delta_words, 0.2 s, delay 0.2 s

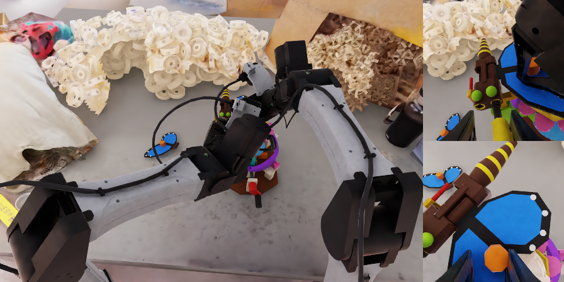R 92 523 516, -45 75 48, 78 7 63, 28. L 41 511 461, 2 35 94, 94 31 -13, 30. Camera 752, 0 78 62, 100 0 0

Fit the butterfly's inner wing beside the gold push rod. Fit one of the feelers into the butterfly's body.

R right 3 up 4 away 9 tipaway 2 cw 1 open 1 L left 2 near 2 tipaway 0 open 1
